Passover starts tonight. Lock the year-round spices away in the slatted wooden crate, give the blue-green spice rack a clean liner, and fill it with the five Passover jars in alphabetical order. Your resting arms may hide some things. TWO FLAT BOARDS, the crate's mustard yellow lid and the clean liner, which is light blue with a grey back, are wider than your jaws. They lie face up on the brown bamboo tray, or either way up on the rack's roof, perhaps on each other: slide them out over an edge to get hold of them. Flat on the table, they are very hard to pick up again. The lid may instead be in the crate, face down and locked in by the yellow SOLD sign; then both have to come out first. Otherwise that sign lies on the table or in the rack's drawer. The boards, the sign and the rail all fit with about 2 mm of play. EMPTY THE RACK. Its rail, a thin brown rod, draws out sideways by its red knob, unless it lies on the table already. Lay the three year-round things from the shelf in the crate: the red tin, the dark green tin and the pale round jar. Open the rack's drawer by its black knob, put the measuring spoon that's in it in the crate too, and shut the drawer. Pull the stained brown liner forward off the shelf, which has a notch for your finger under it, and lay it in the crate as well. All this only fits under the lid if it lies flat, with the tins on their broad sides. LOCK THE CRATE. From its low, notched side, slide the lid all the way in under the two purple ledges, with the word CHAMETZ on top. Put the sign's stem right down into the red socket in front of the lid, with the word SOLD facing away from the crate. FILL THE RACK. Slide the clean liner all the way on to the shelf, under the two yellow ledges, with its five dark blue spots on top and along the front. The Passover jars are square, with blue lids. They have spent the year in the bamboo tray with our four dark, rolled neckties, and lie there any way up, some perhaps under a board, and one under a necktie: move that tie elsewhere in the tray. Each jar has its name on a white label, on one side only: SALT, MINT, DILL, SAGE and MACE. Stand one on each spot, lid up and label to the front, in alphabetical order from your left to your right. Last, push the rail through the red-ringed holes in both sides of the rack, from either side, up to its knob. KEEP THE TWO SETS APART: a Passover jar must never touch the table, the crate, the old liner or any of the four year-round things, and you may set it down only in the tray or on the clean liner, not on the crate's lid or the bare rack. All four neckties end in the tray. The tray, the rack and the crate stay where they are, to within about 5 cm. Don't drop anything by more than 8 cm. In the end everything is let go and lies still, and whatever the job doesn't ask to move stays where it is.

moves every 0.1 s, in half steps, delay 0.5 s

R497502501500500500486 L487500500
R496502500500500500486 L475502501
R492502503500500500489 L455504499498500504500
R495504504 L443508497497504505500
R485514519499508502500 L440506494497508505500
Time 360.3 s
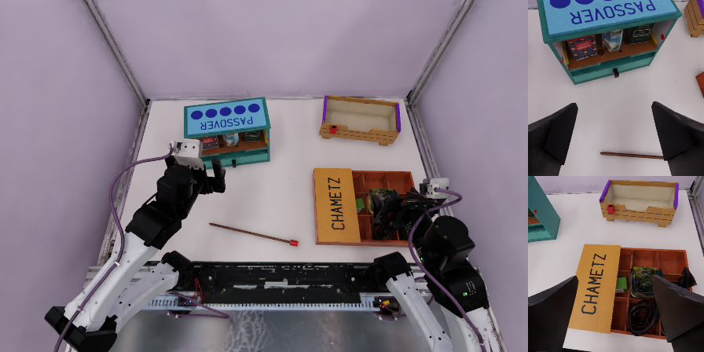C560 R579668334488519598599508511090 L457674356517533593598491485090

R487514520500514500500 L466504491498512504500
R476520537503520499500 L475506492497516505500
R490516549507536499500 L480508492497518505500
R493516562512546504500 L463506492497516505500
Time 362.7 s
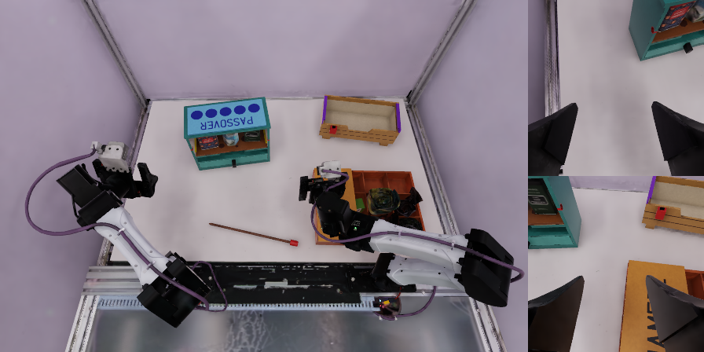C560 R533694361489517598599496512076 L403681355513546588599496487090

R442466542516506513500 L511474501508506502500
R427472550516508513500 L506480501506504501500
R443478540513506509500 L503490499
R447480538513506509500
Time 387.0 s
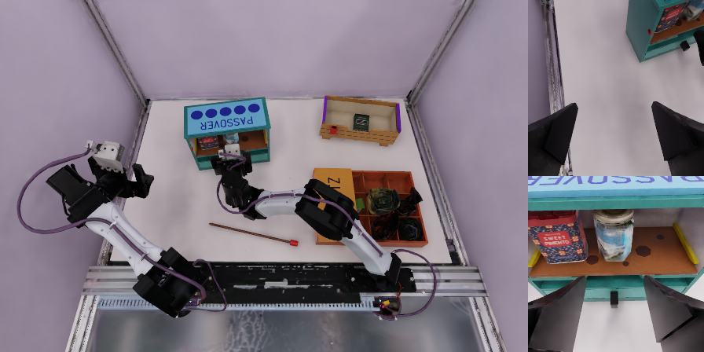C560 R469702390486500599599500514071 L405679355519543589598499480090

R496500561
R497506571
R503510573498498495500
R500512565497496492500
R496514552497494492500
R494514533496494491500
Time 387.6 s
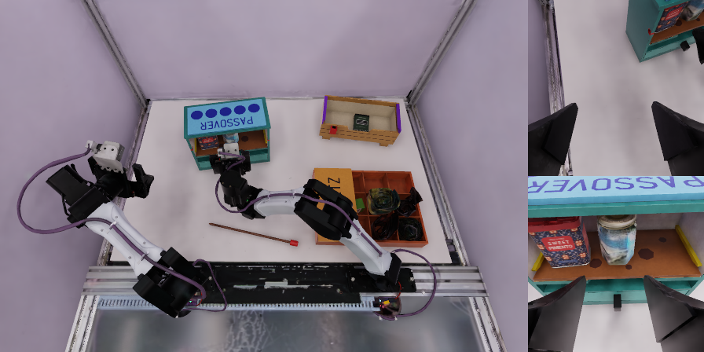C560 R467701392486498599599502514071 L405679355519543589598499480090

R495516527496494491500
R498514526496496491500
R498512530497496492500
R501514532496496491500
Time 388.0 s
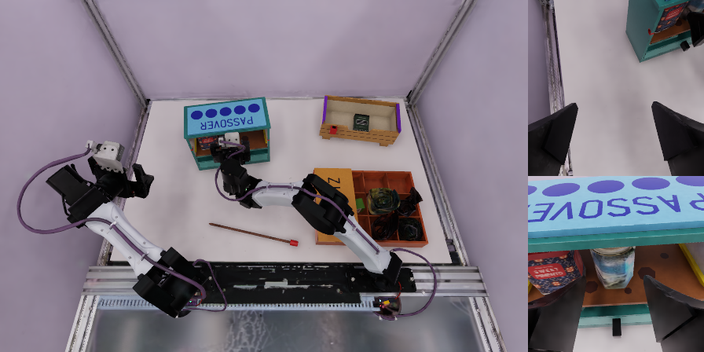C560 R467700402488496599599503512071 L405679355519543589598499480090

R503514533496496491500
R504514527495496493500
R501514523497496494500
R501514521497496494500
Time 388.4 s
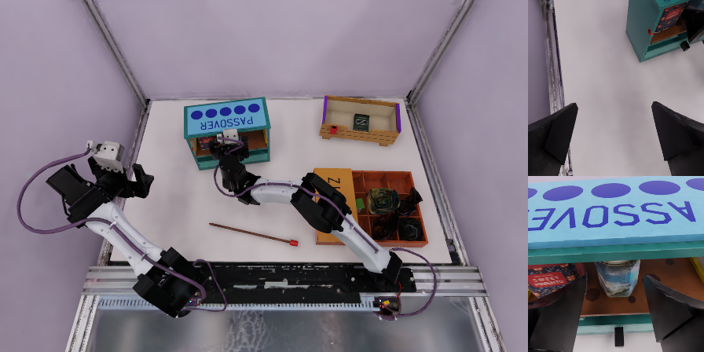C560 R466700404487496599599503513071 L405679355519543589598499480090

R502514519497496494500
R503514515495496493500
R504512513495496493500
R503512513497498494500
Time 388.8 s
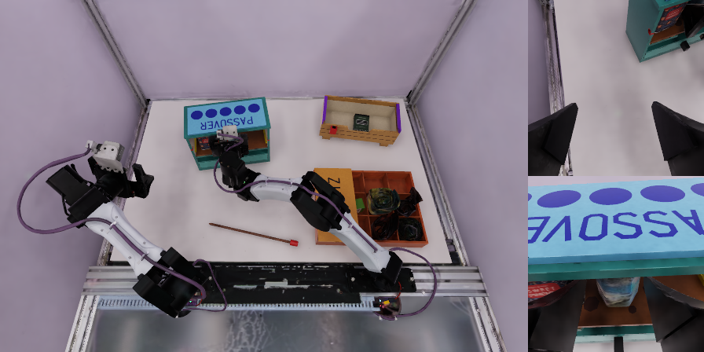C560 R466700407487497599599502513071 L405679355519543589598499480090

R503508513496498495460
R504508513497498496460
R504510509497498496460
R505510507497498496460
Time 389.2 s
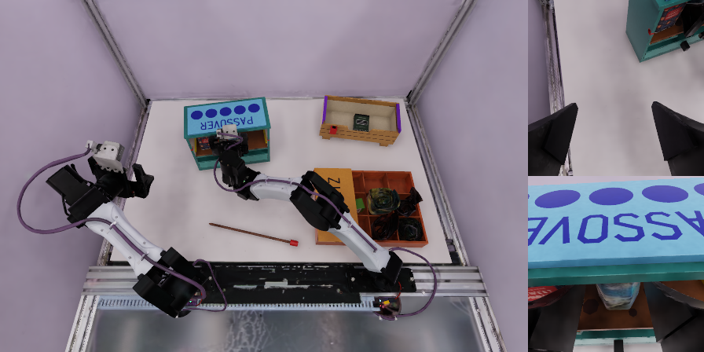C560 R465701408487497599599501513071 L405679355519543589598499480090

R504510505497500496460
R504510505497500496460
R505510503
R505508503
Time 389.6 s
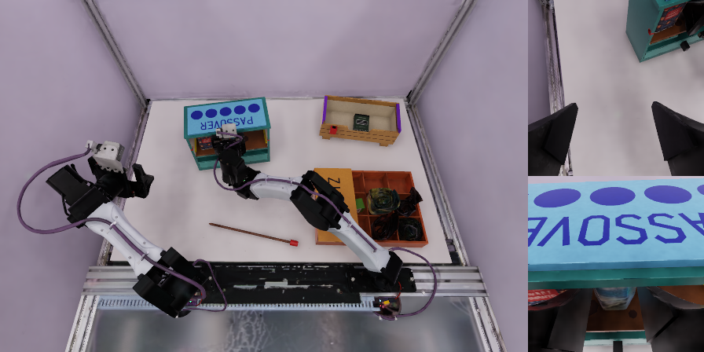C560 R465701408486497599599501514054 L405679355519543589598499480090

R504508500
R504508500
R504508500
R504508500
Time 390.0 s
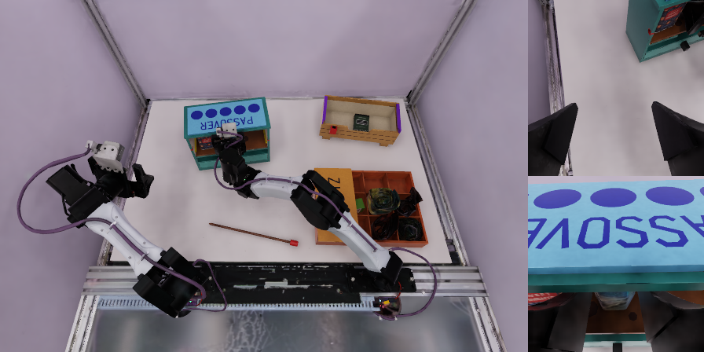C560 R465701409485498599599500515054 L405679355519543589598499480090

R504508500
R504508500
R504508500
R503508499
R503500490
R503490481
R509490453
R513490423
R511490418
R510490406
R505490395500500500490
R501488402
R523488417496500503490
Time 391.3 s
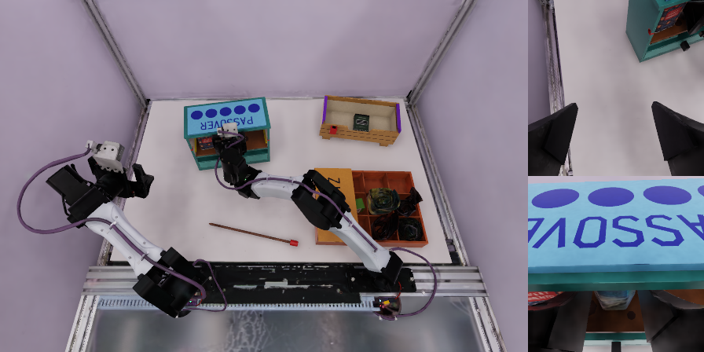C560 R468701407485499599599500515054 L405679355519543589598499480090

R544486437493502505490
R572484447488502505490
R557482460491504504490
R559458474494506515490
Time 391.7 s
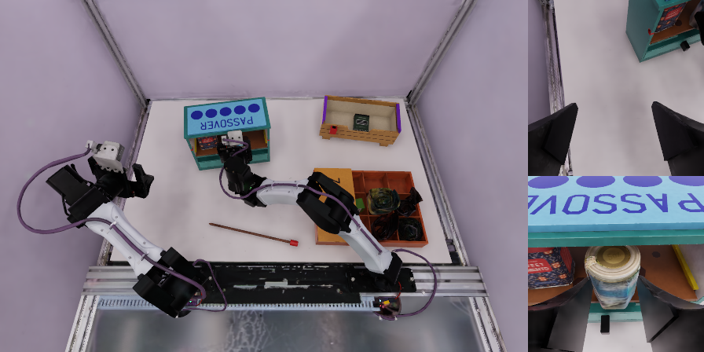C560 R472701397487501599599498513054 L405679355519543589598499480090

R557418486500508530490
R574398489502508535490
R553390494508506538490
R547396495508504538490
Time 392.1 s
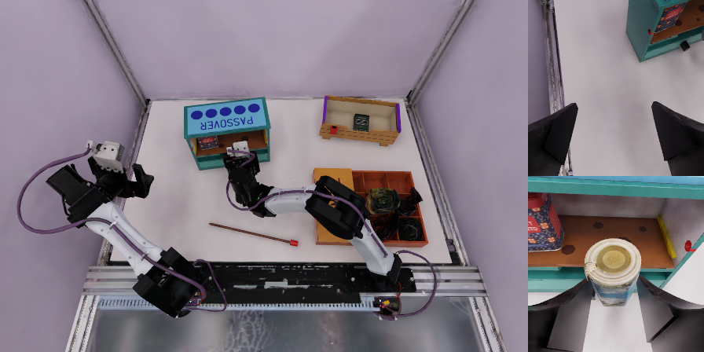C560 R481710388487513598598488514054 L405679355519543589598499480090

R546412494504504536490
R560428488498502530490
R546426494502502530490
R546420499504504531490
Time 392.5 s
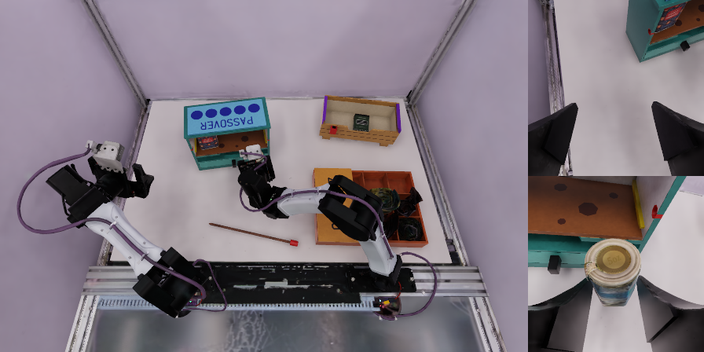C560 R495710386493521597598486510054 L405679355519543589598499480090

R546424502504504531490
R559430499501502528490
R544430502504502527490
R544428507506502528490
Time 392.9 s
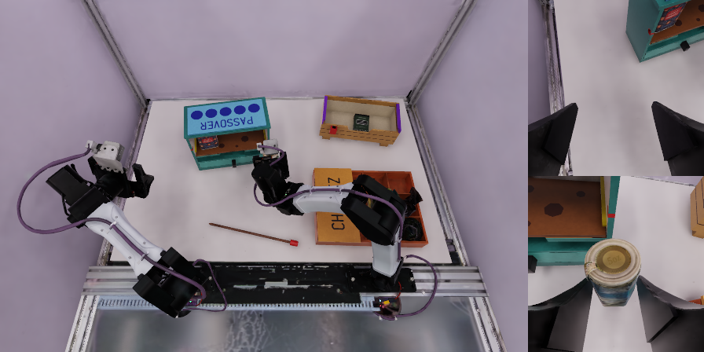C560 R507708385496528596599488507054 L405679355519543589598499480090

R542430510504502527490
R555436511502502526490
R543434513506502523490
R541432517508502524490
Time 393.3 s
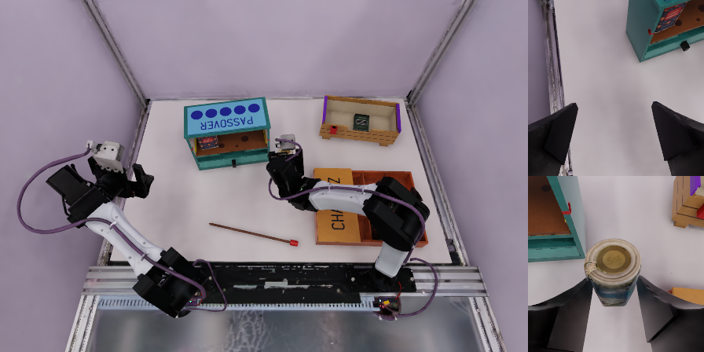C560 R519707385500535594599490504054 L405679355519543589598499480090

R539434520506500523490
R551438524504500522490
R539436525510500521490
R537434528512498520490
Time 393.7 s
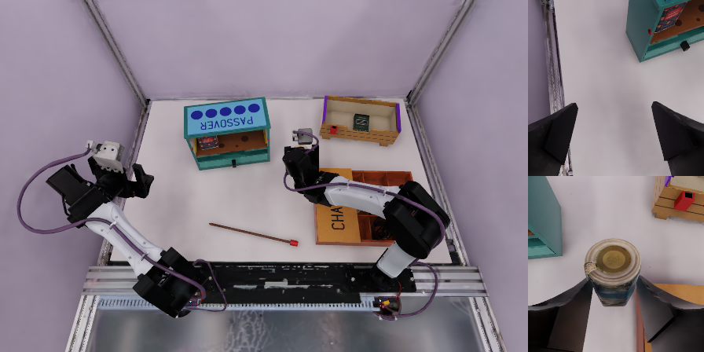C560 R531705386503542591600492500054 L405679355519543589598499480090

R534434531510496519490
R547434540509498518490
R536430539512498515490
R532418548517496515490
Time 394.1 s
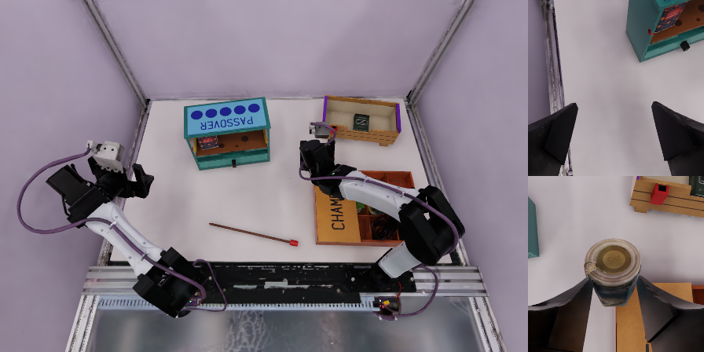C560 R543705388506550587600494496054 L405679355519543589598499480090

R525406556519494515490
R538400569519494515490
R529402567525496513490
R528410568521494511490
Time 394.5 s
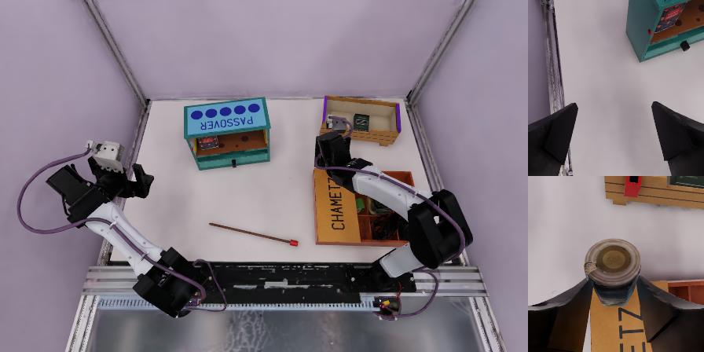C560 R555708389509558581600495492054 L405679355519543589598499480090

R528424568518492509490
R541426578514492507490
R534428574517496506490
R534432574518494505490
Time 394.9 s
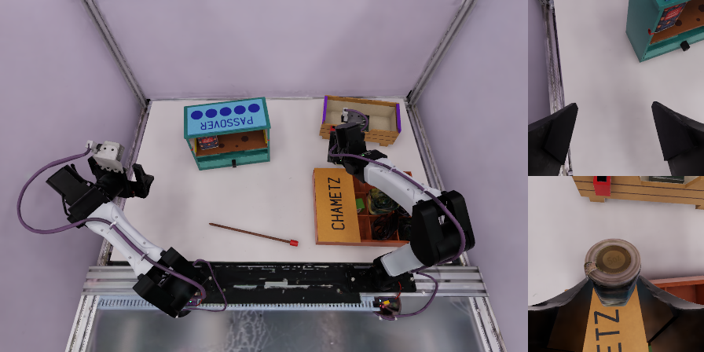C560 R566705393510563577599498489054 L405679355519543589598499480090

R531434575516492504490
R544432586516492504490
R539432581519494503490
R539432581518494500490
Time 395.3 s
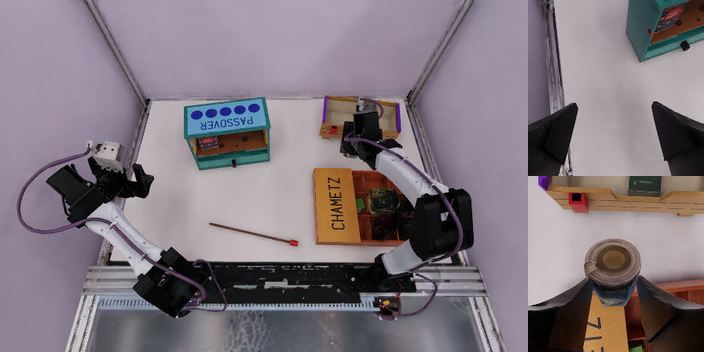C560 R576703397510567573599499487054 L405679355519543589598499480090

R537434580516492499490
R548432590515494501490
R541434582518494500490
R544438581517494498490
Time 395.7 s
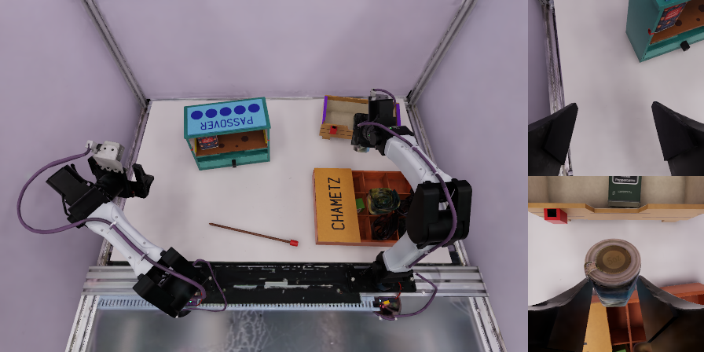C560 R585702403511572569599500485054 L405679355519543589598499480090

R541442582515494497490
R548440595514494498490
R540442584517494498490
R534452587518494496490
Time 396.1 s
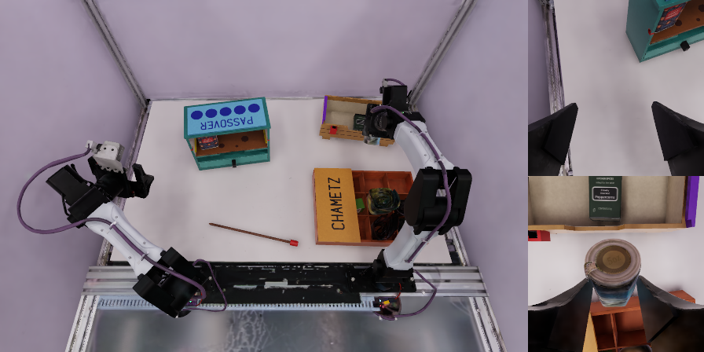C560 R594701410511576564599501483054 L405679355519543589598499480090

R524462593518492496490
R509458590521490495490
R505468599524492497490
R502474596522492496490
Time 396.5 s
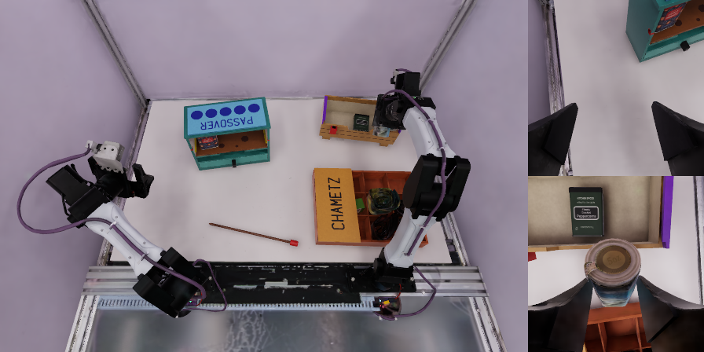C560 R603700417511579560598500481054 L405679355519543589598499480090

R500486595522494498490
R499504589517494498490
R493526562510494498490
R493534548504494500490
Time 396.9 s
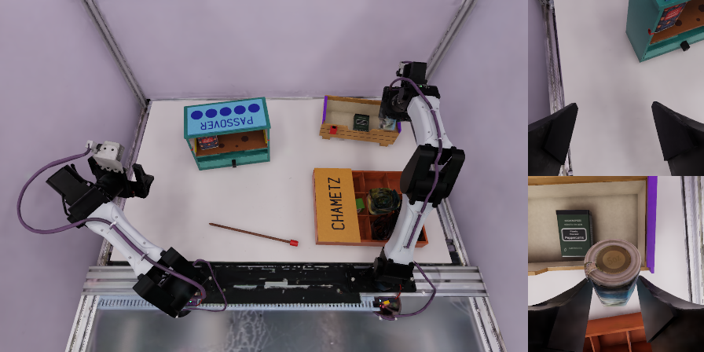C560 R608702424511581557598500482054 L405679355519543589598499480090

R490508545512494499490
R490510540510494498490
R490520533507494499490
R489530530504494500490
